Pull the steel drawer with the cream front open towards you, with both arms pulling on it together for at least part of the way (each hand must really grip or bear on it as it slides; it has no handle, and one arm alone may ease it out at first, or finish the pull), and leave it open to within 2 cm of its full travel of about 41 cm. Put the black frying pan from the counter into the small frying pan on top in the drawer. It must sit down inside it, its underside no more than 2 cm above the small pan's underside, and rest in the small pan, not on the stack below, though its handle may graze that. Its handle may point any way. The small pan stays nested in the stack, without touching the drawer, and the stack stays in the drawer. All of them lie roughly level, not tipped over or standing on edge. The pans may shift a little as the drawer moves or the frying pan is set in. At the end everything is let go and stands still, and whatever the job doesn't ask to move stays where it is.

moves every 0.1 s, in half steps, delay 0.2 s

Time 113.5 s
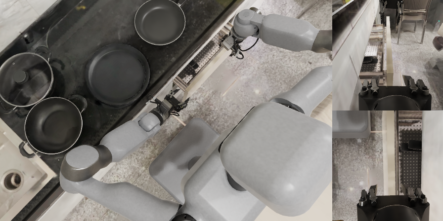C579 R572806378497600504426496568058e647694333 L523806327554561558573500432057e434696240

R491496503
R491496503
R491496503
R491496503
R493496501
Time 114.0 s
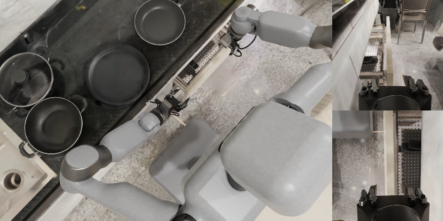C579 R572805379499600503426498568058e645693336 L523806327554561558573500432057e434696240

R496498501
hold
hold
hold
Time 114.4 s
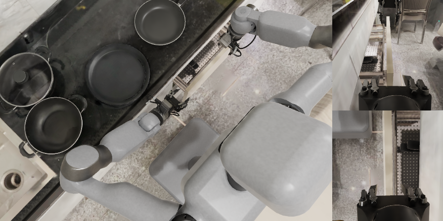C579 R571805379499600503426497567058e645693336 L523806327554561558573500432057e434696240

R500508500 L504504504
R499516501 L508510511
R504516499 L506508509
R507514499 L504508507
R504516499 L504508510
R506516497 L507508510
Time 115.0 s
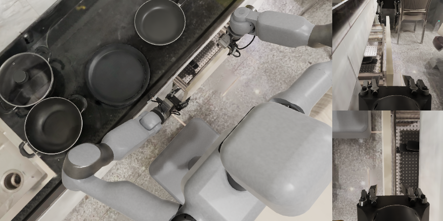C579 R570807380498600503426496567058e644692337 L524807328555561558573500431057e435697242

R506516497 L506508509
R504514499 L506508509
R507512499 L504506507
R507512499 L504504507
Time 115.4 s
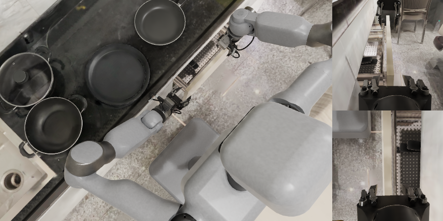C579 R570809379498600503426496567058e643692338 L525809330555561558573500431057e436699243

R506512497 L504506507
R504510499 L504506507
R506510500 L503506506
R506510500 L503506506e501514499
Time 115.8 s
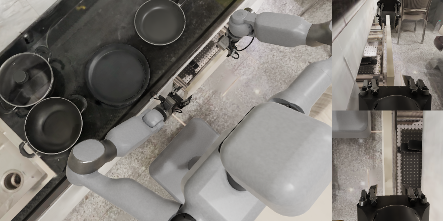C579 R570811379498600503426496567058e642691339 L526810331555561558573500431057e437701245

R506510497 L503504506e500512497
R506510497 L503504506
R504510499 L503506506
R504510499 L506506506
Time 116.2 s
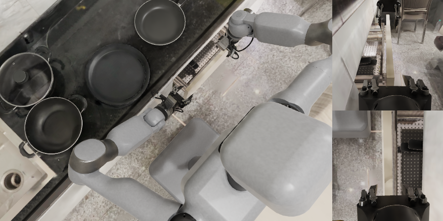C579 R570812380498600503426496567058e641691340 L527811332555561558573500432057e438702245

R506510500 L506506506
R507508499 L501504504
R506506497500500500460 L500502503500500500460
R504504499500500500460 L499500501500500500460
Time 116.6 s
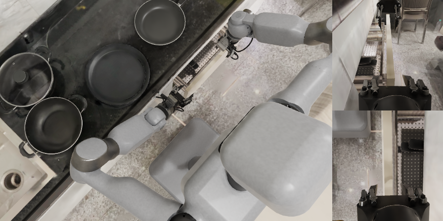C579 R570814380498600503426496567058e640691341 L528812333555561558573500431057e438704246

R506504497499500499460 L500500500500500500460
R506504497499500499473 L500500500500500500474
R501502501501500499481 L501500499500500500482
R501502501501500499481 L501500499500500500482
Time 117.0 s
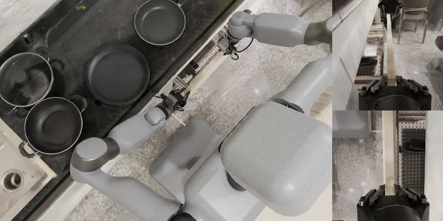C579 R570814379498600503426497567020e640691341 L528813334554561558573500432019e438704246

R501502501500500500481 L501500499500500500482
hold
hold
hold
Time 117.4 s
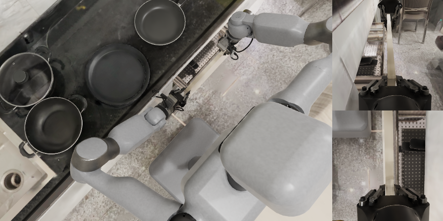C579 R570814379498600503426497568020e640691341 L528813334554561558573500432019e438704246

hold
R507502496 L506500494
R511502492 L510500490
R519502485 L519500485
R523502480 L523500480
R516502487 L516500485
